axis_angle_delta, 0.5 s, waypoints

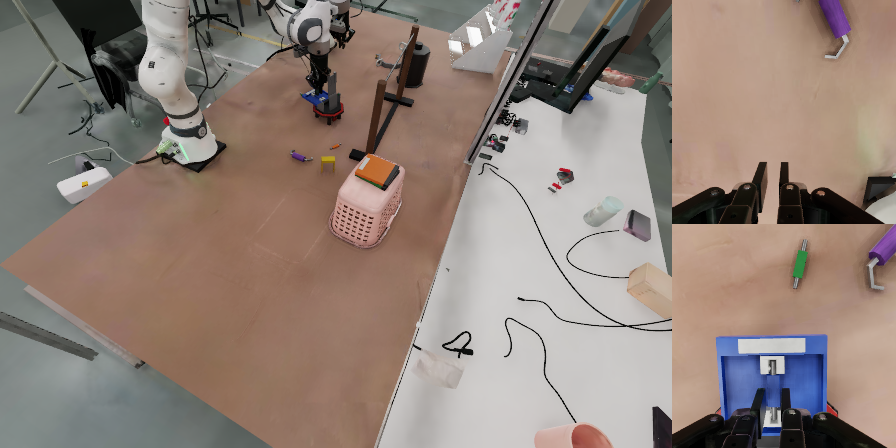R 268 -26 101, 0 0 -100, 28 96 1, 18. L 233 276 172, 0 27 -96, -100 0 0, 14. Camera 861 -1149 871, -22 54 -81, 89 44 6

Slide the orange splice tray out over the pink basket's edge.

right position: 0.8 -2.2 8.7; rotation: -0.22 -0.10 -0.97 19.3; gripper: 5.6
left position: 0.0 0.0 0.0; gripper: 1.4
